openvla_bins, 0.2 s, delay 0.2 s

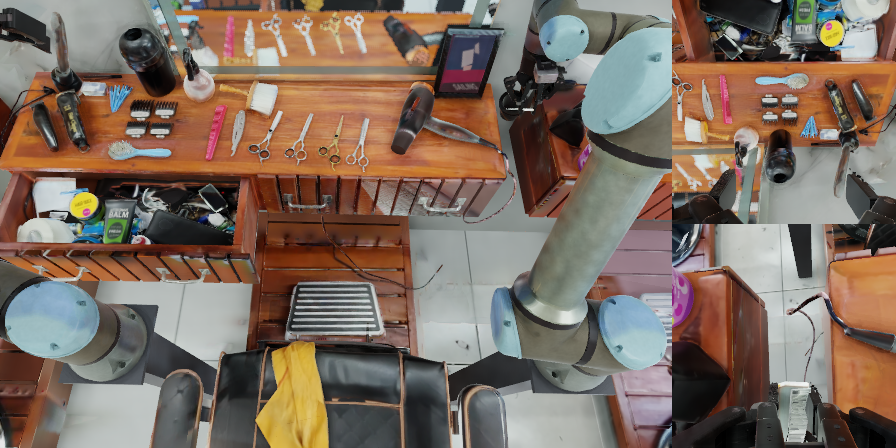R 478 -291 1088, 14 59 80, -99 1 17, 25. L -498 -282 683, 0 -4 100, -100 -4 0, 88. Camera 925, 2 -44 -90

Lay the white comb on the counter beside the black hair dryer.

127 128 118 128 128 128 0 128 128 128 128 128 128 255
